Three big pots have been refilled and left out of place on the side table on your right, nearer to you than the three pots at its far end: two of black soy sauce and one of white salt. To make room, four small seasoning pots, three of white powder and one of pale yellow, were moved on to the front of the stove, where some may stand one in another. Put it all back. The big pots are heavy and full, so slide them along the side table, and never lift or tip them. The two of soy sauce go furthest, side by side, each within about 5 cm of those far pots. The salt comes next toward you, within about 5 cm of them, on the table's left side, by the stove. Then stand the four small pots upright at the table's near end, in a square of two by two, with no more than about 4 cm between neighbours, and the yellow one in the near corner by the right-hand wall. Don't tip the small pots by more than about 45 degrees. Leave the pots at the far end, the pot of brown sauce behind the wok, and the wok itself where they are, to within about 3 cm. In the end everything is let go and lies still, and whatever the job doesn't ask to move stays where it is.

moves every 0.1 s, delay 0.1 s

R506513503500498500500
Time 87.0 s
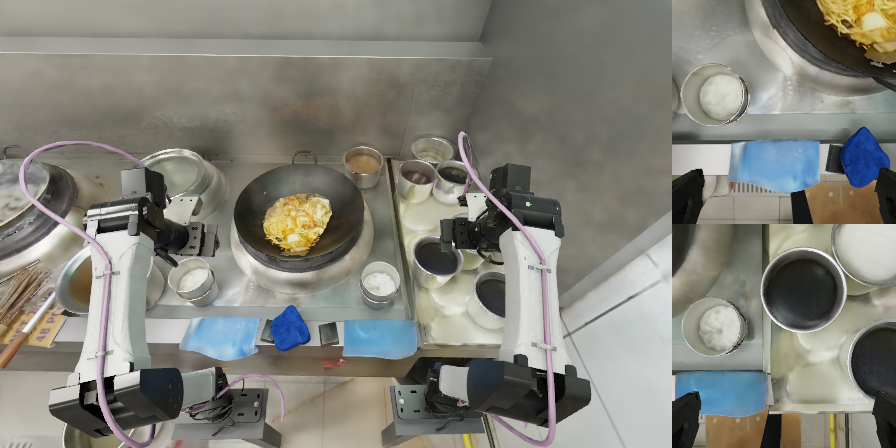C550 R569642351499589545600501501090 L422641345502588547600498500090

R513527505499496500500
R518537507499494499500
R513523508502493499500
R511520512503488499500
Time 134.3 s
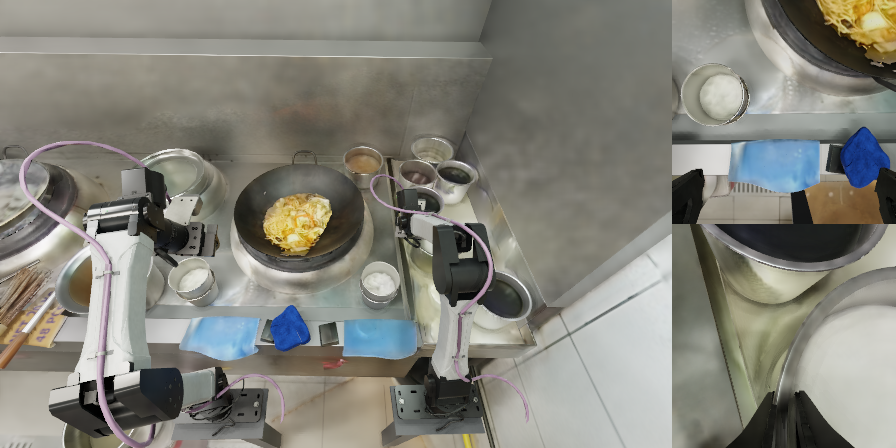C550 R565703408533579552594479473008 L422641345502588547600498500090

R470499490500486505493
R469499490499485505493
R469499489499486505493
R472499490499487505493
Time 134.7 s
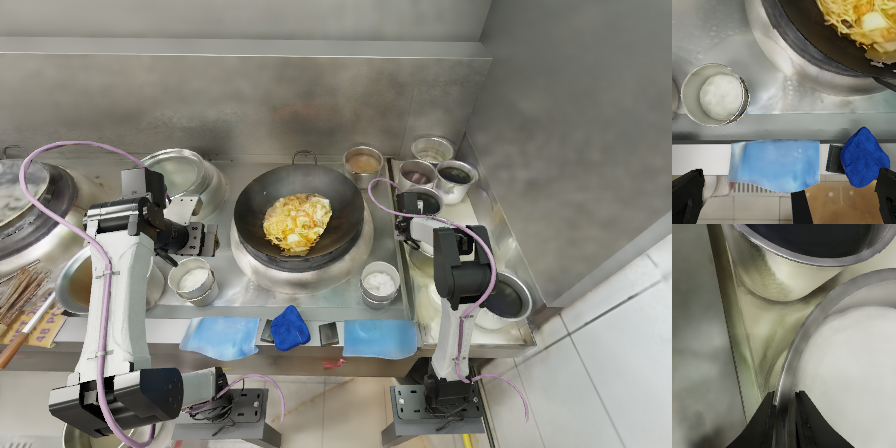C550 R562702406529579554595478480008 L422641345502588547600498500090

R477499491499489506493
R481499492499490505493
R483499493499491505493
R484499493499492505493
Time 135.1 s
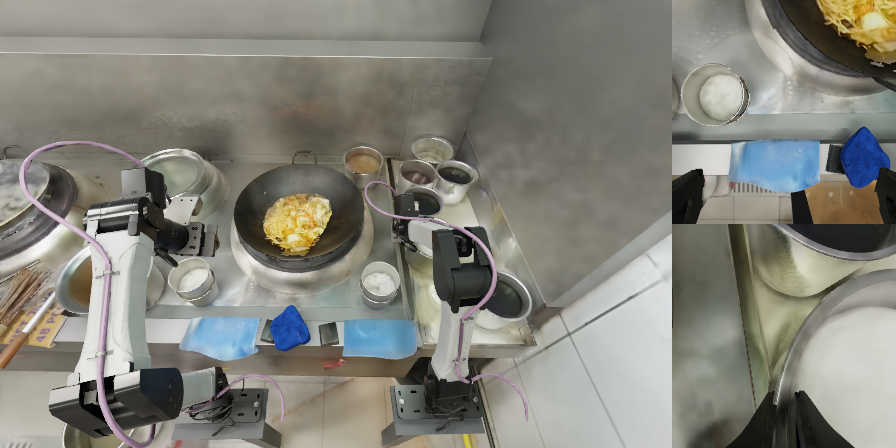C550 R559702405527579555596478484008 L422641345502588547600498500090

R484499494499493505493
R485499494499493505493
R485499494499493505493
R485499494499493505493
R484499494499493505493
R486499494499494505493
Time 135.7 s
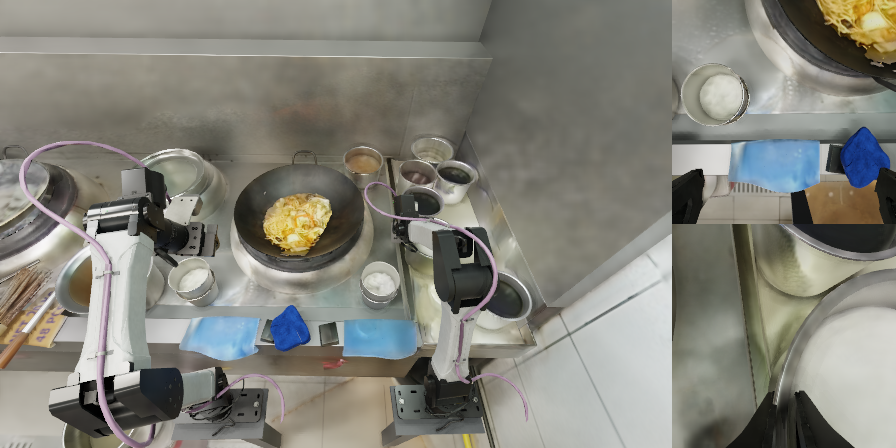C550 R559702405526579556597478486008 L422641345502588547600498500090

R486499495499495505493
R487499496499496505493
R489499497499497505493
R491499498499497504493
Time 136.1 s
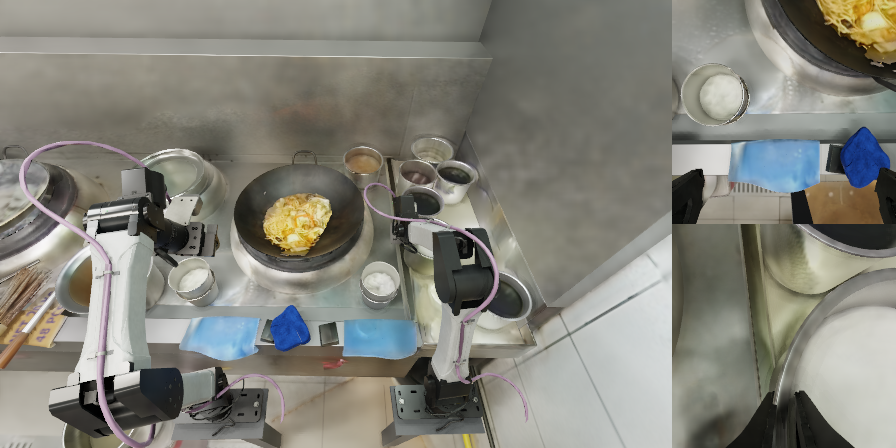C550 R557702404524580556597479488008 L422641345502588547600498500090

R493499498500498504493
R495499500500498503493
R497499501
R499499502
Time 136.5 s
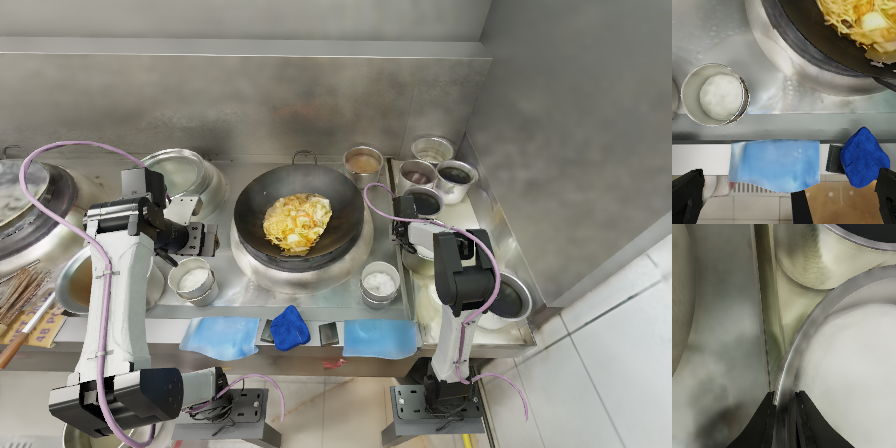C550 R555702402520581555598482491008 L422641345502588547600498500090

R500499502
R501499503
R502499503
R502499503
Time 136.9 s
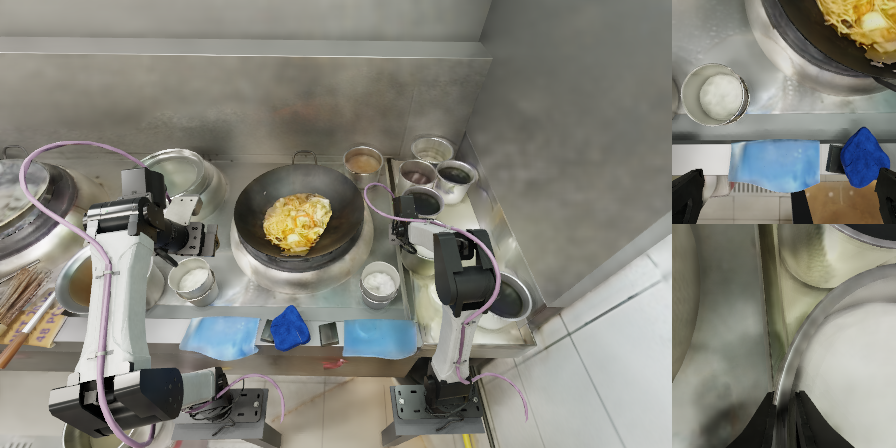C550 R555702402519581555598483491008 L422641345502588547600498500090

R502499503
R502499503
R502499503
R502499503
R501498503501501499540
R502498503501501499540
R504486499501502498540
R517473496502505494540
R522458484502506493534
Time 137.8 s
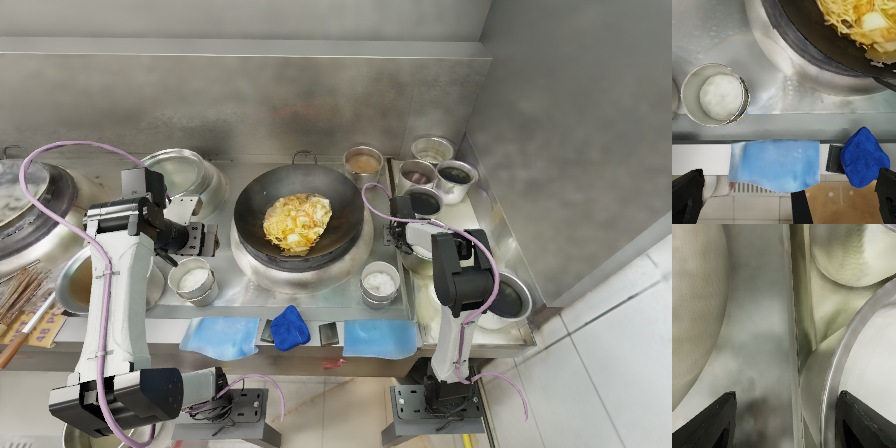C550 R549703401510583555599490497061 L422641345502588547600498500090

R528445474503507493516
R536452465503507493500
R543472456500508494500
R548495450496508493500
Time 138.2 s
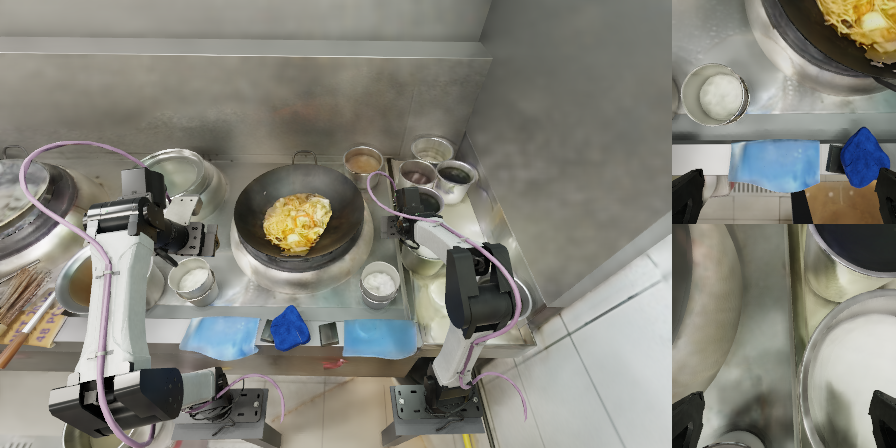C550 R549686397507579561600494497086 L422641345502588547600498500090

R545507461494508492500
R543506463496507492500
R543502464498507493500
R548500458500507494500
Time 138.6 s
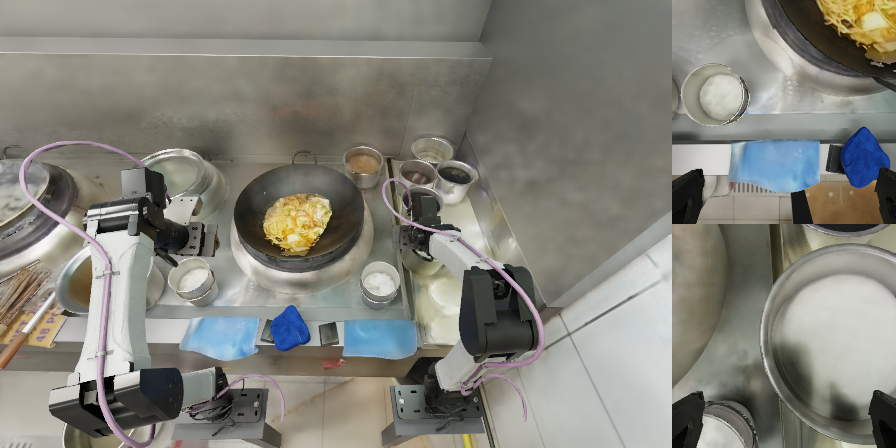C550 R556686385507581558600496495086 L422641345502588547600498500090

R543497469501507493500
R541498469501506493500
R540502468500505493500
R544505460500505494500
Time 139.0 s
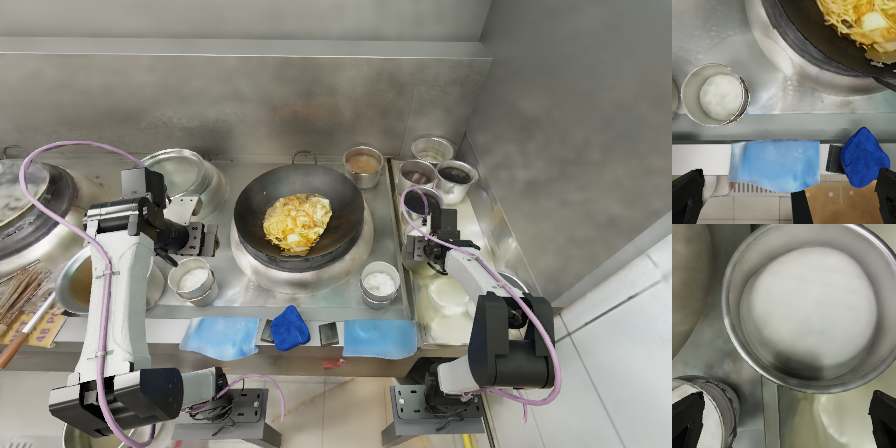C550 R564684376506580560600498492086 L422641345502588547600498500090

R541502468500506493500
R538502469500505493500
R538505467499504493500
R542509458498505494500
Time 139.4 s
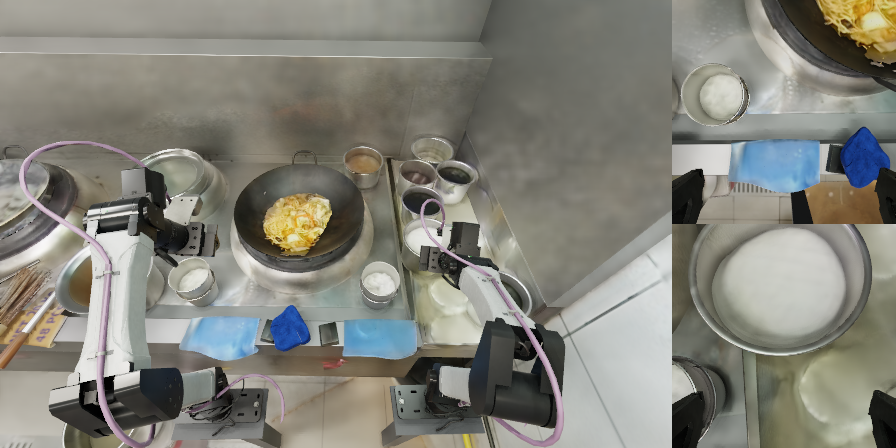C550 R572684367505578562600501490086 L422641345502588547600498500090

R537507465498505493500
R534508465497504494500
R534511462496503495500
R539514454495504496500
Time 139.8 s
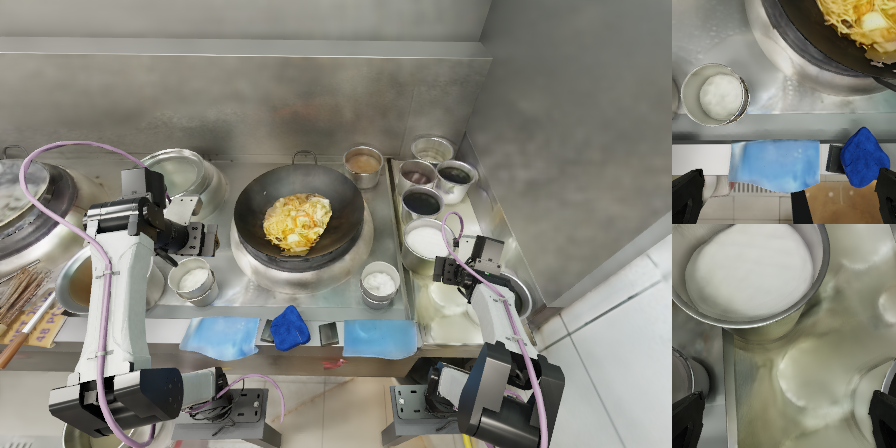C550 R580683359506576565599502488086 L422641345502588547600498500090

R531513461494504495500
R527513461494502496500
R527515459494501496500
R533517451494503497500
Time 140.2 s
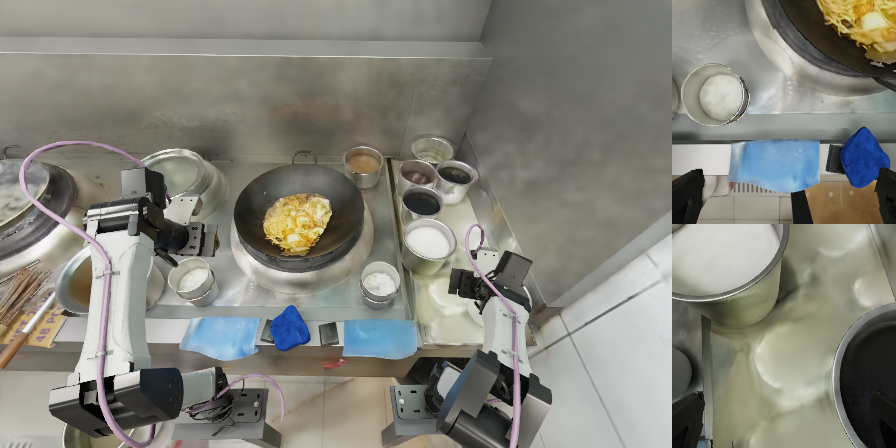C550 R589684350507575566599503486086 L422641345502588547600498500090

R525516460493502497500
R521516461493499497500
R521516459493499498500
R527517453493501499500
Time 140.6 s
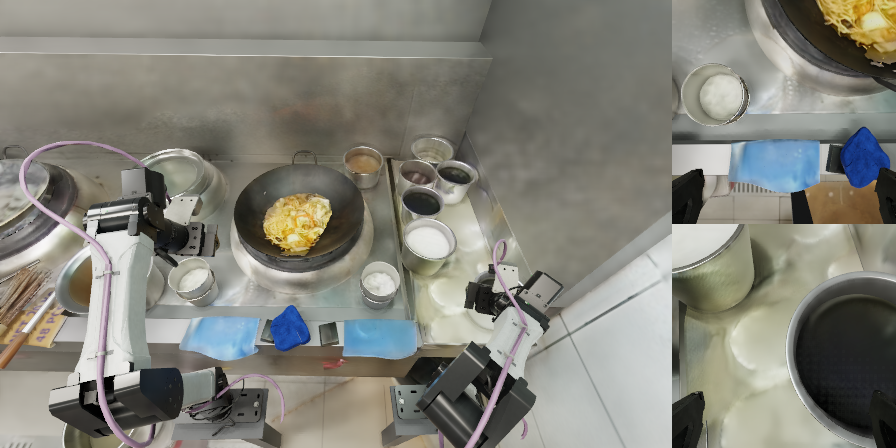C550 R598685341508574567599503484086 L422641345502588547600498500090

R520517460493500499500
R515514466493498499500
R514510471494498497500
R515508472494499497500
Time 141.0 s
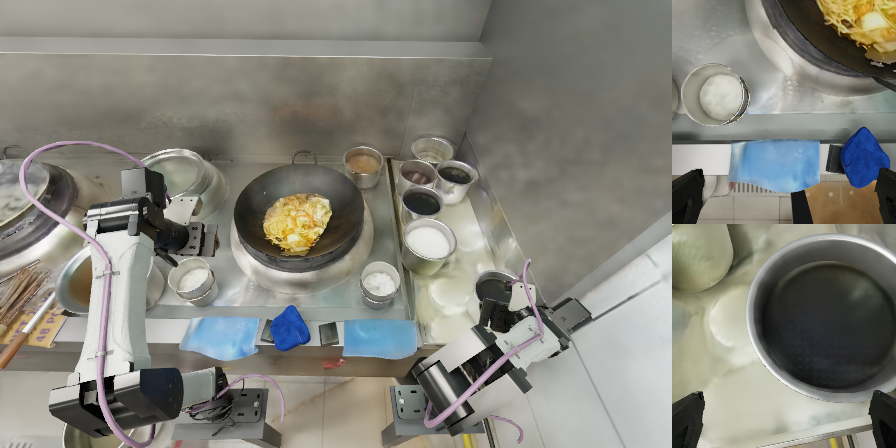C550 R604688332508574567598505483086 L422641345502588547600498500090

R515508473493500498500
R512508476493500498500
R510508478493500499500
R508509479493501499500
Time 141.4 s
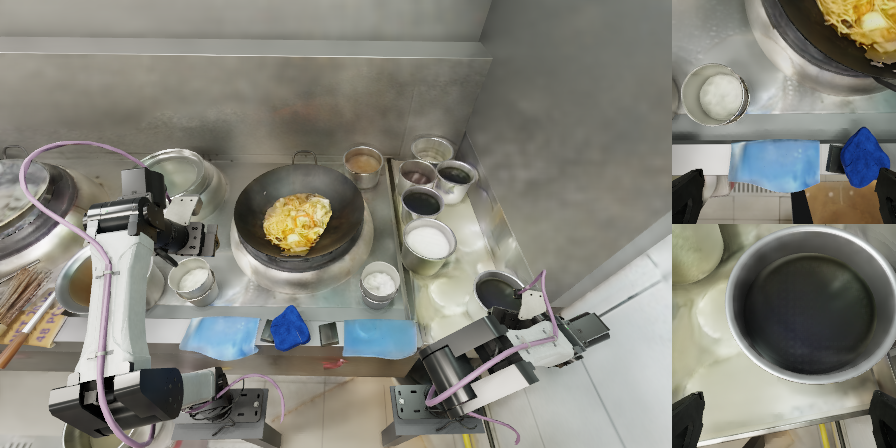C550 R608688327508574567599503484086 L422641345502588547600498500090

R508509479493501500500
R508509479492502500500
R508509479492502501500
R506509481492502501500
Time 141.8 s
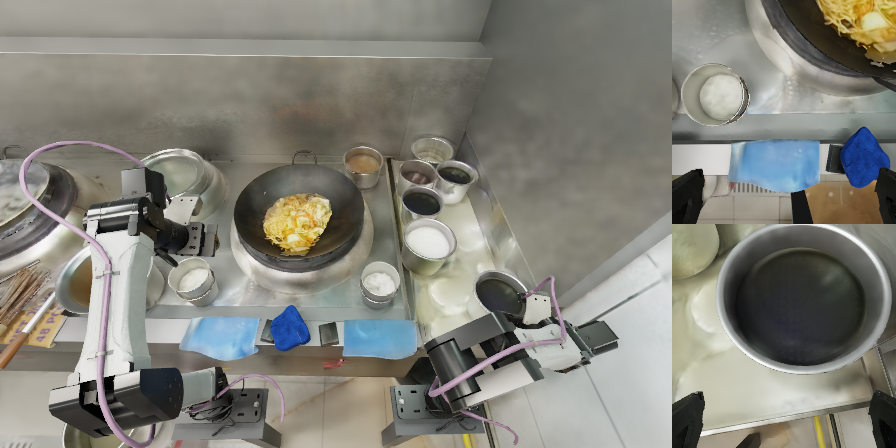C550 R610688325508573567599502485086 L422641345502588547600498500090

R504509483493502501500
R502509485493502501500
R501509485493502501500
R501509485493503501500
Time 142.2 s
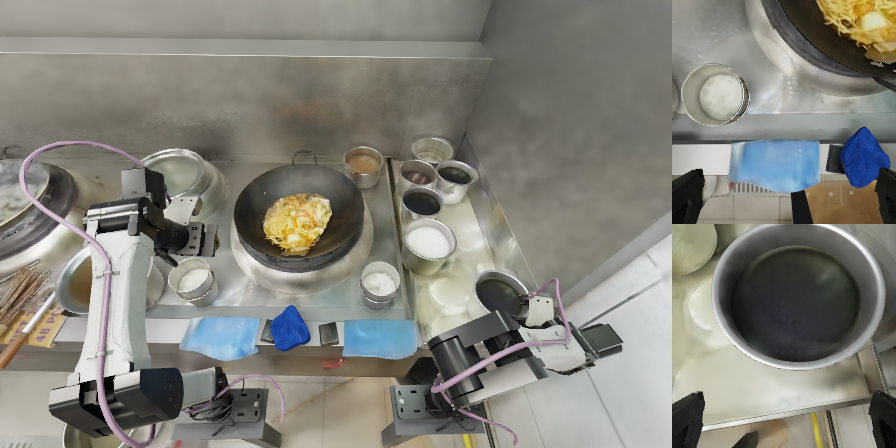C550 R611688324508573567599502486086 L422641345502588547600498500090

R501509485493503501500
R501509487493503501500
R501508490494502501500
R501506493495501501500
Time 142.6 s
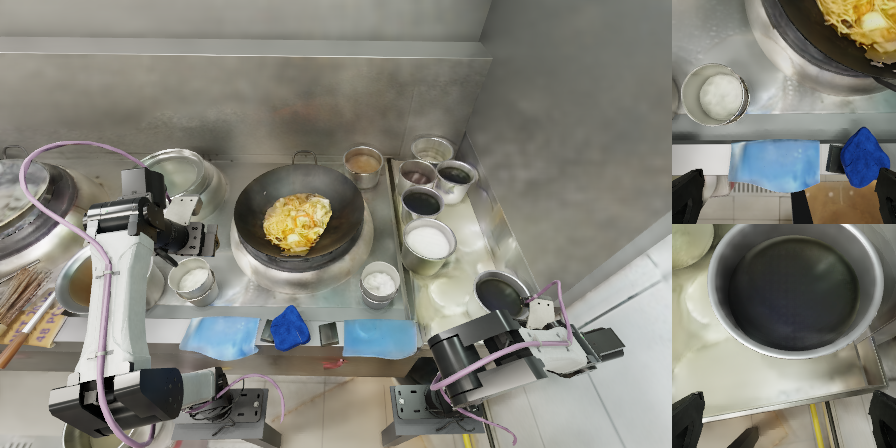C550 R611689322509575565599502485086 L422641345502588547600498500090

R501503495497501500500
R502500498
R502499500
R501498501
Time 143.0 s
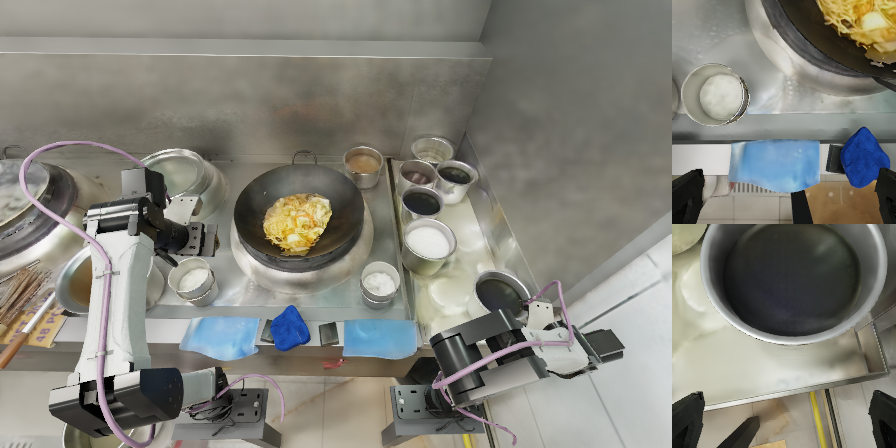C550 R611691320508578562599502484086 L422641345502588547600498500090

R501498501
R501498501
R501498501
R501498501
R501498501
R501498501
R501498501
R501499501
hold
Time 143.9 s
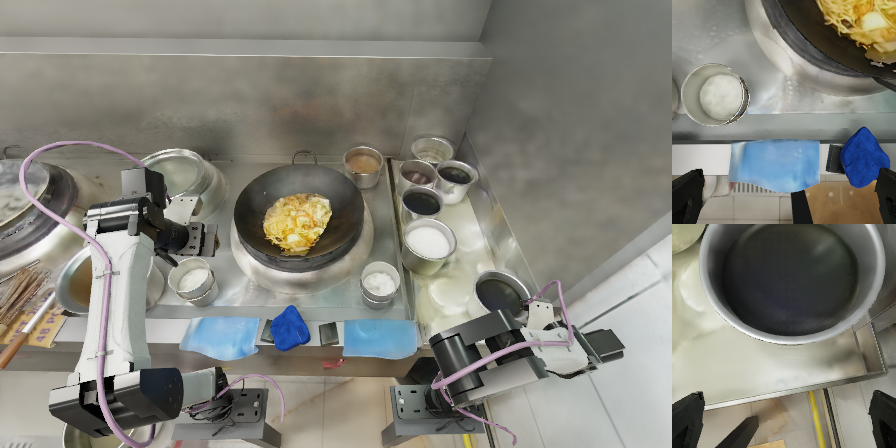C550 R611691320509578562599502484086 L422641345502588547600498500090

hold
hold
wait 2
R502513507
R505526514
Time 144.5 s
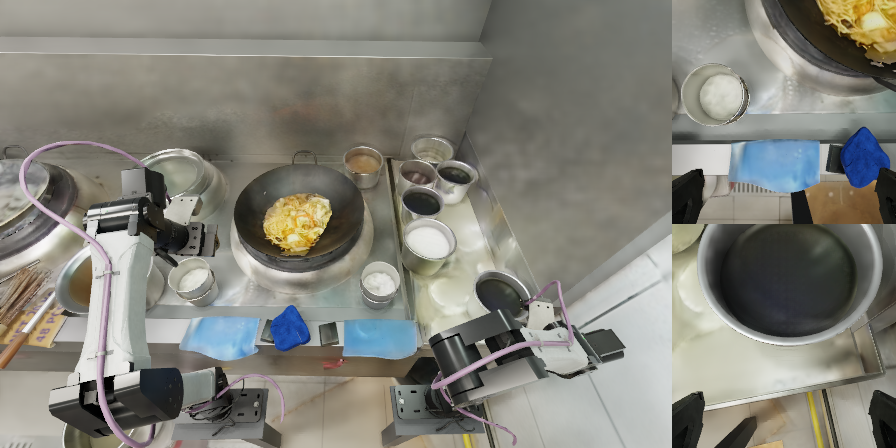C550 R612690321510578562599501484086 L422641345502588547600498500090

R504527513
R502536515
R506537515
R506541517
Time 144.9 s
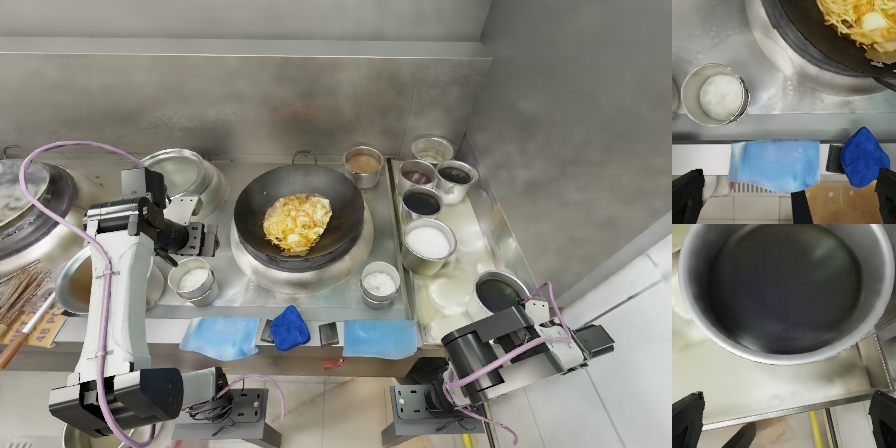C550 R613697325509576564599501485086 L422641345502588547600498500090

R505541515498502500500
R505528510499503498500
R506524508499503497500
R505523507498503498500
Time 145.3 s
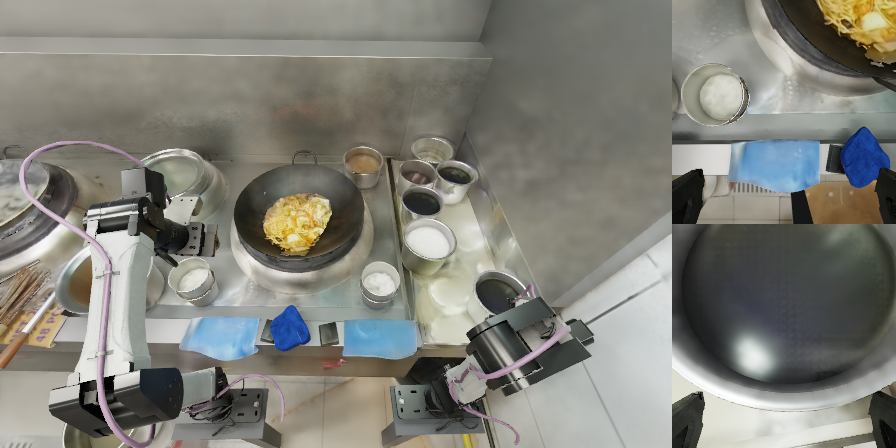C550 R614706330508576564599502485086 L422641345502588547600498500090

R502526507498502499500
R499523504497501500500
R498516504
R498511506
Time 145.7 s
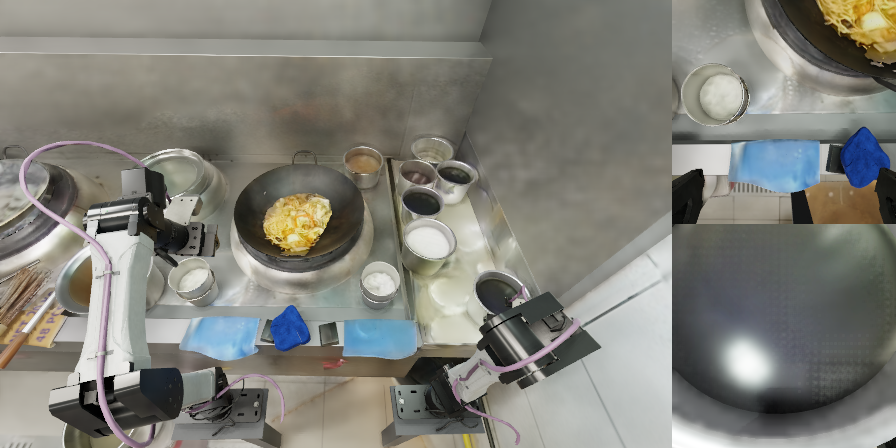C550 R616711333510576564599501484086 L422641345502588547600498500090

R498509508
R500508509
R502506507
R502505509
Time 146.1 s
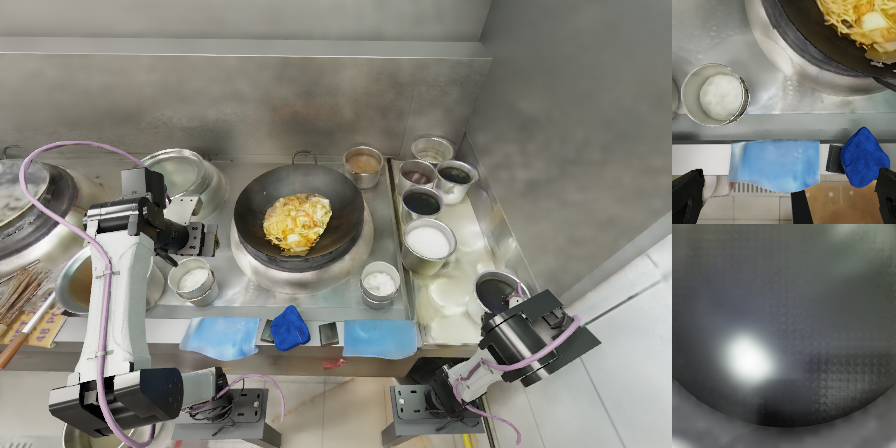C550 R615713334509577563599502483086 L422641345502588547600498500090

R503503512
R503503512
R503501511
R503500511502499497500
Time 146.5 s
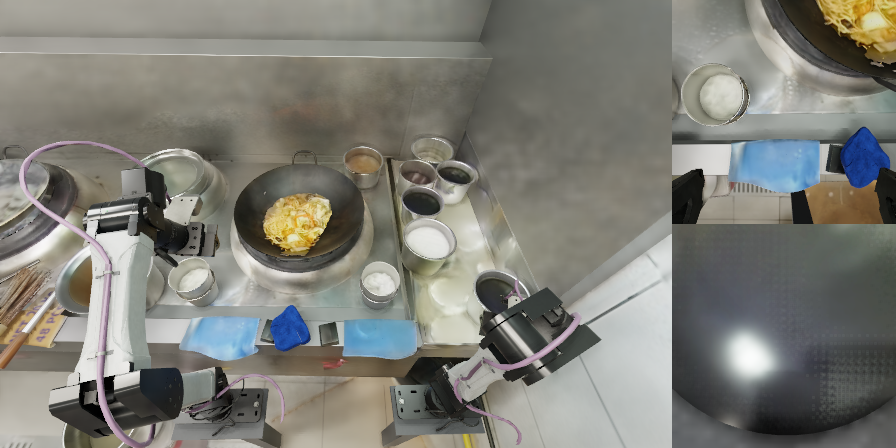C550 R614714335509579561598503481087 L422641345502588547600498500090

R504499510502498497500
R504499510502498497500
R504499510503498497500
R504498509503498497500
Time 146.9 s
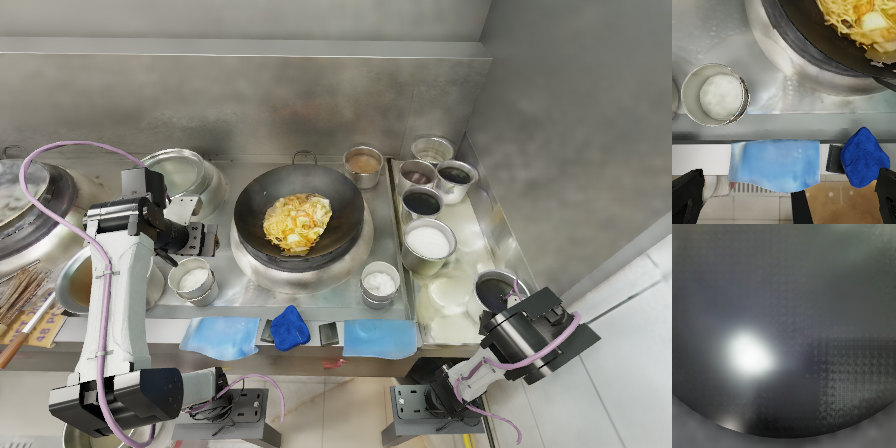C550 R614714335509579560598503481087 L422641345502588547600498500090

R503497509503498497500
R503497508503498497500
R503496507503498497500
R502496506503498498500
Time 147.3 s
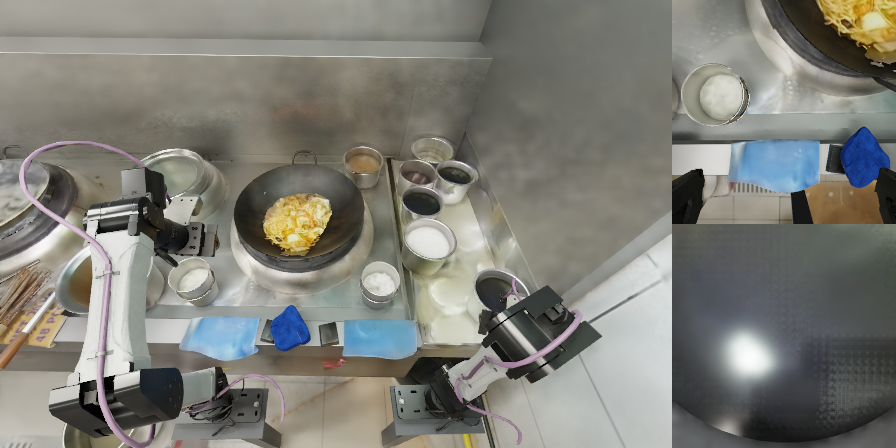C550 R615715336510579561598502481087 L422641345502588547600498500090

R502496505502499498500
R502496504
R502496503
R502496503
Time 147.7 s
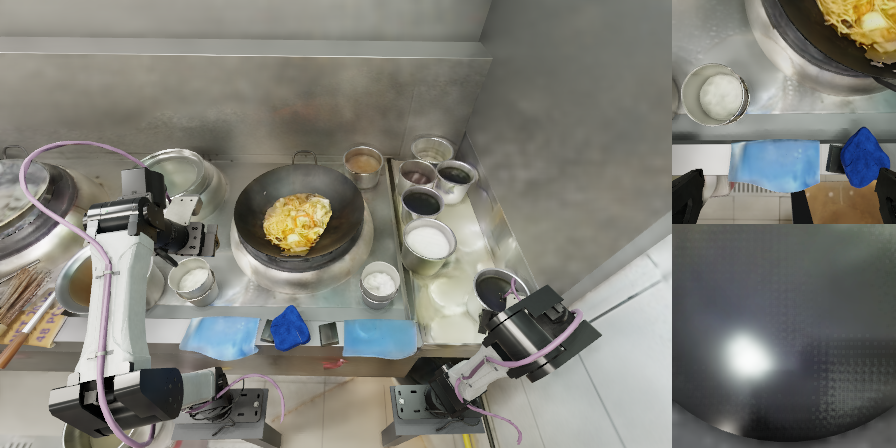C550 R615715336510579561598502481087 L422641345502588547600498500090

R502497502
R501497502
R501497502
R501497502
R501497502
R501497501
R501498501
